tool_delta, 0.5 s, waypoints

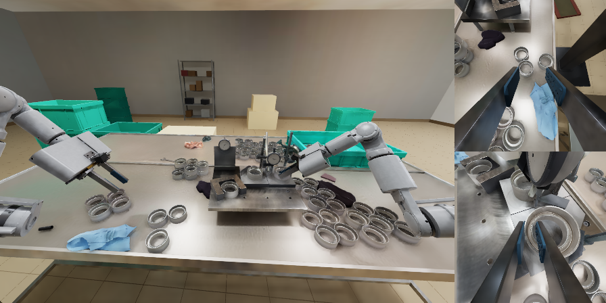R 244 372 557, -64 72 27, 39 -1 92, 15. L -348 309 400, 62 78 1, 1 1 -100, 39. Base. Camera 512, 0 43 90, 100 -1 0

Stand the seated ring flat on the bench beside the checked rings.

R489489490500500500485 L500500500500500500499 B500500500
